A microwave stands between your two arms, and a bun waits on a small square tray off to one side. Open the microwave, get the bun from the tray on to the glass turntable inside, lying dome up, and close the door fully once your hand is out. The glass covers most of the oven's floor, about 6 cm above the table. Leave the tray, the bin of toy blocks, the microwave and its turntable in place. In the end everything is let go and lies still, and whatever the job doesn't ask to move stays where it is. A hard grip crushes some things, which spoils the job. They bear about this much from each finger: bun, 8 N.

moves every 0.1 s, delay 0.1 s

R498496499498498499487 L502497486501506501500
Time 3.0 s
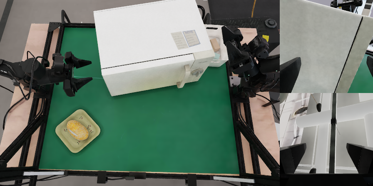C570 R568632346431435532491464407080 L454674335598504518519474405080

R495492498497497498487 L503493473503512502500
R490484495494494497470 L502496456505520507500
R486480493491491495477 L501503446507524511500
R480480487486486489485 L496510443509525516500
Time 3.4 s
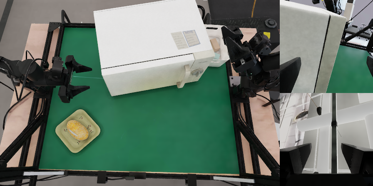C570 R565626345426441531496457410047 L454673319599511494496481402080

R476483482482482485500 L492512446510524517500
R477490478481482482500 L486516452511523520500
R478497477482484481500 L481518457511521520500
R480507474483485478500 L475520464513520521500
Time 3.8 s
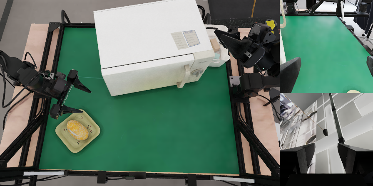C570 R557622338410463524504438421044 L450678302588536470472490405080

R482513472483486477500 L472522469514518522500
R485521472485489475500 L468524476515517523500
R486526473487492473500 L465524481515516523500
R489532476489496471500 L465524490516514521500
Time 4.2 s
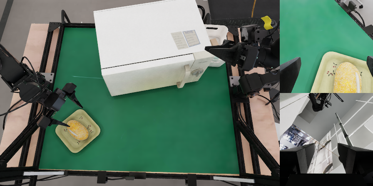C570 R549629326401504510490422439044 L436688290560570461448497414080

R491536478491499470500 L465525495516512519500
R494541482495503469500 L474522499512509513500
R496543486498505469500 L482519501508506508500
R498544493502509471500 L491510501504503504500
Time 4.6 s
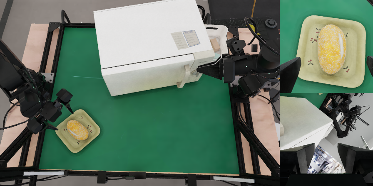C570 R546642319409541510461426446044 L425696289541585468438500421080

R499543497505512472500 L497503500
R500541503509514474500
R501538508512515476500
R501536513515515478500
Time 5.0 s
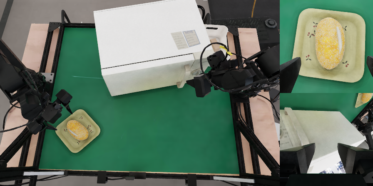C570 R545660318435571528427453450044 L424698289538587469437500423080

R500533516517516479500
R500529517517514481500
R500525517516512484500
R500517514512509489500
